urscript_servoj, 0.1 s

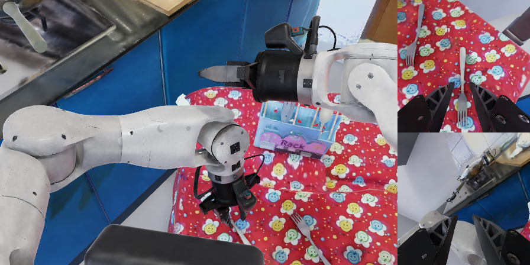R joints -9 -35 18 -106 128 39 3, 433 30 409, 19 94 -27, 65 -33 -68, 32. L joints 13 -73 11 -79 -11 10 -68, 356 -53 46, -24 -21 -95, -66 75 0, 31. Camera -15 -31 849, 60 10 -79, 17 -99 0
servoj([-0.1643, -0.6072, 0.3209, -1.8448, 2.2392, 0.6850, 0.0589]) # right
rq_move(156) # right
servoj([0.2298, -1.2755, 0.1859, -1.3756, -0.2004, 0.1669, -1.1948]) # left
rq_move(158) # left

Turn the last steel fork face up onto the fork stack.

rq_move(155) # right
servoj([0.2277, -1.2622, 0.1796, -1.3840, -0.2004, 0.1474, -1.1884]) # left
rq_move(155) # left
